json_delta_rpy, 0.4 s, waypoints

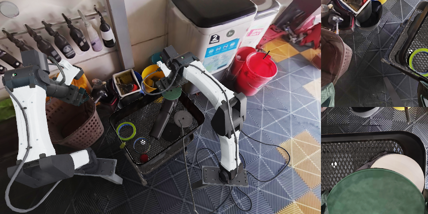R 372 -23 162, 21 17 -96, 60 -80 -1, 96. L 231 345 275, 43 -16 -89, -34 -94 1, 83. Camera -123 1 861, 48 1 -88, 7 -100 2

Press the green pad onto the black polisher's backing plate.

{"right": {"position": {"x": 13.5, "y": -1.5, "z": -1.4}, "rotation": {"roll": -0.5, "pitch": 0.3, "yaw": -0.2}, "grip": 0.87}, "left": {"position": {"x": -0.1, "y": 0.2, "z": 0.0}, "rotation": {"roll": 0.0, "pitch": 0.0, "yaw": 0.1}, "grip": 0.85}}
